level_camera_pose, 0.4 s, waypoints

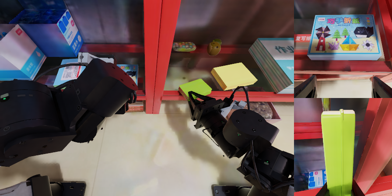R 149 353 222, -32 22 92, 8 97 -21, 20. L -102 298 210, 0 62 78, 100 1 -1, 63. Camera 375, 0 85 52, 100 0 0
R537588305468522592508597479020 L475574302500562578600501499063

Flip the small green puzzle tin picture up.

R544567303486509599517598493008 L475574303500562578600501499063
